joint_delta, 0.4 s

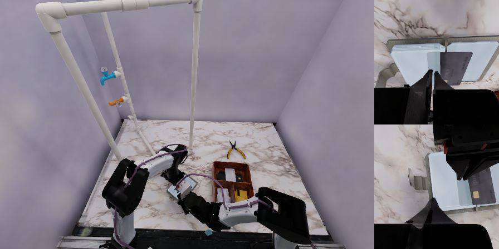R joints 71 106 44 32 21 11, 199 100 33, 61 63 -48, 72 -69 0, 0. L joints -30 107 70 -52 1 -81, 265 109 26, 1 -2 -100, 77 -63 2, 0. Camera -85 68 834, 71 0 -71, 2 -100 1

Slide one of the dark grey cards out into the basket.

R498511492463489497500 L500505547443492494500
